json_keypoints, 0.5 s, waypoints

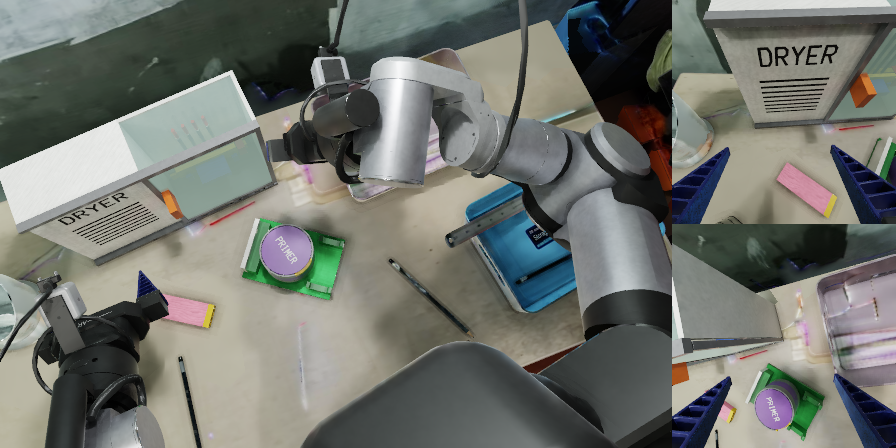R 453 -145 216, 47 13 -87, -32 -90 -31, 103. L 435 211 192, 79 -14 -60, -16 -99 2, 103. Camera 172 -11 982, 21 -13 -97, -53 -85 0
{"right": {"points": [396.9, -161.5, 320.7, 472.7, -90.0, 234.9, 433.8, -200.8, 197.0]}, "left": {"points": [340.6, 228.4, 264.1, 424.8, 150.6, 192.9, 445.0, 272.3, 190.7]}}

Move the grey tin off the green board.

{"right": {"points": [390.8, -60.0, 262.6, 443.0, -12.0, 147.9, 359.7, -102.5, 138.4]}}
